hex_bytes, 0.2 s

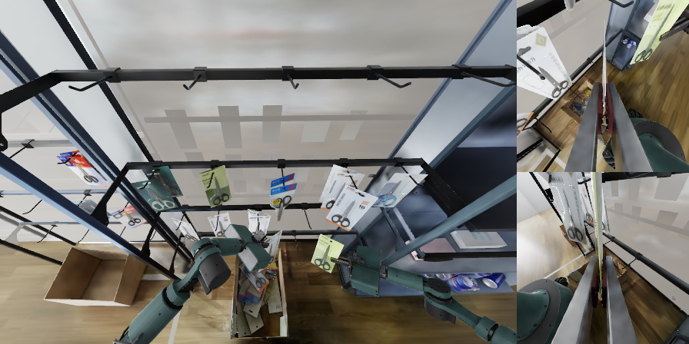R 287 716 212, -78 46 41, 54 20 81, 2. L 22 645 241, 57 76 32, 61 -12 -78, 2. Base. Camera 1383, 0 73 68, 100 0 0

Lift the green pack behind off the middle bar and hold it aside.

800800800800800800FFF800800800800800800FFF7F97EC7C0
